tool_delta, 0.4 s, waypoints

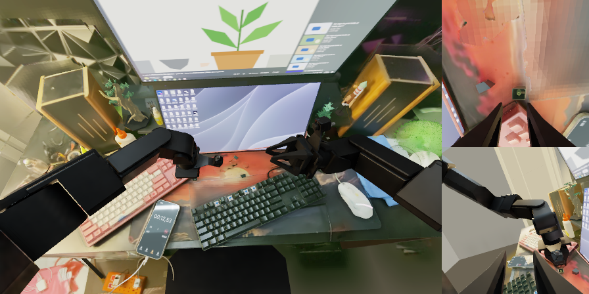R 121 411 223, -97 -21 -8, -15 37 92, 31. L -101 615 266, 2 100 1, -2 1 -100, 28. Base. Camera 655, -1 86 51, 100 1 0

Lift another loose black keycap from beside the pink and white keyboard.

R500500500500500500502 L497500512500499500502 B500500500
